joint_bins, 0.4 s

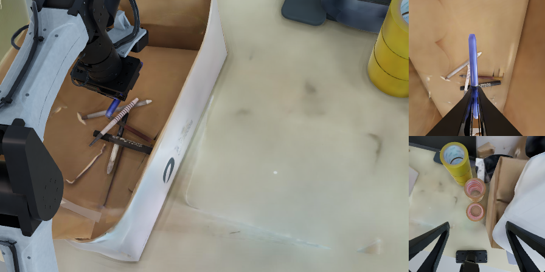R joints -13 76 99 -84 -7 -11, 274 -352 310, 50 1 -87, 0 -100 -1, 98. L joints -7 125 116 -80 0 12, 424 256 105, 1 -1 -100, -33 -94 0, 10. Camera 0 -1 855, 41 12 -90, 5 -99 -11

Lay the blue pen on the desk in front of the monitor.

128 128 128 128 128 128 255 128 127 129 127 128 128 0
